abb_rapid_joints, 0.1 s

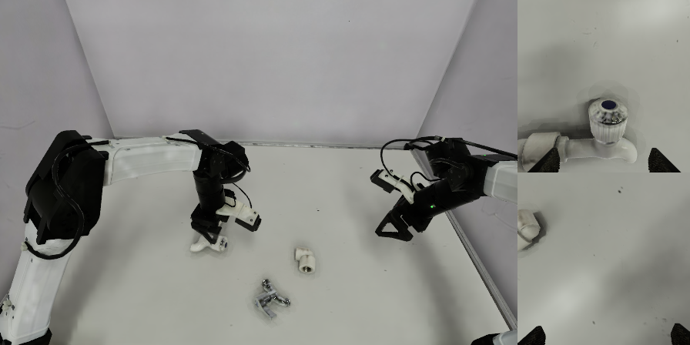R joints 7 83 57 -44 -21 -38, 307 -299 134, 29 40 -87, 77 -64 -4, 94. L joints -42 126 103 -66 5 65, 308 101 71, -3 -7 -100, -96 29 1, 67. Camera -165 -2 682, 75 1 -66, 3 -100 2
T_ROB_R: MoveAbsJ [7.3,82.9,57.4,-43.6,-21.0,-38.4], vmax, fine, tool0;
T_ROB_R: g_MoveTo 94.4;
T_ROB_L: MoveAbsJ [-42.4,125.8,102.9,-66.2,4.8,64.6], vmax, fine, tool0;
T_ROB_L: g_MoveTo 67.0;

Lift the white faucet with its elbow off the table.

T_ROB_L: MoveAbsJ [-42.3,125.3,96.8,-60.5,5.1,65.1], vmax, fine, tool0;
T_ROB_L: g_MoveTo 66.0;
